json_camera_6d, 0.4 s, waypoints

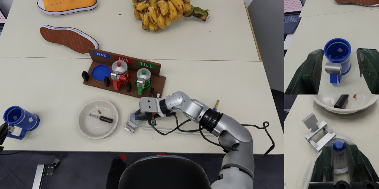R -17 80 663, -81 34 48, -15 -91 40, 15. L -415 86 516, -11 -66 75, 99 1 16, 43. Camera 678, 0 -39 -92
{"right": {"position": [-0.017, 0.080, 0.663], "rotation": [-0.572, -0.253, -0.780, -0.145, -0.905, 0.399], "gripper": 0.015}, "left": {"position": [-0.415, 0.086, 0.516], "rotation": [0.118, -0.755, -0.645, 0.987, 0.015, 0.163], "gripper": 0.043}}

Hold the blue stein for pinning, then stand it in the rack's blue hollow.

{"right": {"position": [-0.017, 0.080, 0.663], "rotation": [-0.571, -0.252, -0.781, -0.146, -0.905, 0.399], "gripper": 0.000}, "left": {"position": [-0.441, 0.159, 0.562], "rotation": [0.039, -0.798, -0.602, 0.995, 0.086, -0.050], "gripper": 0.042}}
